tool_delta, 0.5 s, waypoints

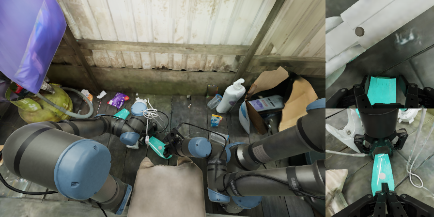R 13 886 292, -42 86 30, 66 6 75, 1. L -82 971 367, 10 99 -9, 58 2 82, 66. Camera 983, -1 86 52, 100 1 0

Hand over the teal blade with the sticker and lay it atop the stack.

R501500499500500499499 L500499499501499499480
